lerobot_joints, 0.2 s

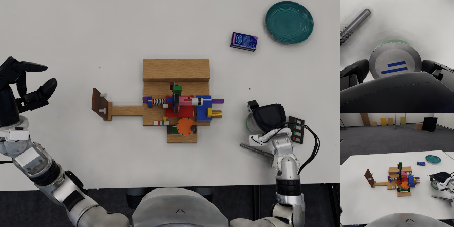R joints 1 -54 6 -1 -50 -10 24, 303 -255 43, 2 0 -100, 89 45 2, 75, tips -23 36 119, -26 126 120, -53 46 56. L joints -21 47 32 -4 -7 11 -21, 318 262 390, 59 -79 -16, 47 18 87, 23, tips 7 68 123, 12 106 121, 51 52 62. Camera 147 23 832, 22 1 -98, 3 -100 0
{"right_j1.pos": 1.3, "right_j2.pos": -53.5, "right_j3.pos": 6.5, "right_j4.pos": -1.3, "right_j5.pos": -49.7, "right_j6.pos": -10.2, "right_j7.pos": 23.7, "right_grip.pos": 80, "right_thumb_x.pos": -22.9, "right_thumb_y.pos": 36.4, "right_thumb_z.pos": 119.5, "right_index_x.pos": -25.6, "right_index_y.pos": 126.4, "right_index_z.pos": 119.8, "right_middle_x.pos": -52.6, "right_middle_y.pos": 46.4, "right_middle_z.pos": 55.8, "left_j1.pos": -21.4, "left_j2.pos": 47.2, "left_j3.pos": 32.0, "left_j4.pos": -3.6, "left_j5.pos": -6.5, "left_j6.pos": 10.6, "left_j7.pos": -20.7, "left_grip.pos": 25, "left_thumb_x.pos": 7.1, "left_thumb_y.pos": 67.6, "left_thumb_z.pos": 123.4, "left_index_x.pos": 12.5, "left_index_y.pos": 106.2, "left_index_z.pos": 121.4, "left_middle_x.pos": 50.8, "left_middle_y.pos": 52.1, "left_middle_z.pos": 61.7}

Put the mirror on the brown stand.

{"right_j1.pos": 0.8, "right_j2.pos": -52.6, "right_j3.pos": 6.5, "right_j4.pos": -1.0, "right_j5.pos": -49.2, "right_j6.pos": -9.6, "right_j7.pos": 23.3, "right_grip.pos": 64, "right_thumb_x.pos": -22.9, "right_thumb_y.pos": 36.4, "right_thumb_z.pos": 119.5, "right_index_x.pos": -25.7, "right_index_y.pos": 126.6, "right_index_z.pos": 119.8, "right_middle_x.pos": -52.6, "right_middle_y.pos": 46.4, "right_middle_z.pos": 55.7, "left_j1.pos": -21.4, "left_j2.pos": 47.2, "left_j3.pos": 32.0, "left_j4.pos": -3.6, "left_j5.pos": -6.5, "left_j6.pos": 10.6, "left_j7.pos": -20.7, "left_grip.pos": 31, "left_thumb_x.pos": 6.9, "left_thumb_y.pos": 68.5, "left_thumb_z.pos": 123.2, "left_index_x.pos": 12.3, "left_index_y.pos": 105.4, "left_index_z.pos": 121.2, "left_middle_x.pos": 50.8, "left_middle_y.pos": 52.1, "left_middle_z.pos": 61.7}
